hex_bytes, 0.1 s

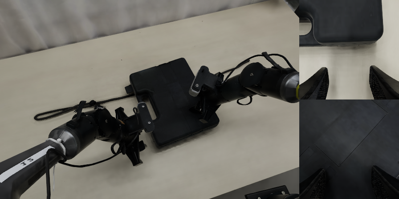R 149 581 298, -42 89 20, 41 -2 91, 55. L -30 599 184, 38 92 15, 35 0 -94, 49. Camera 656, 0 89 47, 100 0 0

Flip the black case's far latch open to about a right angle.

7FD8057F980080080072680280484480B84280A804
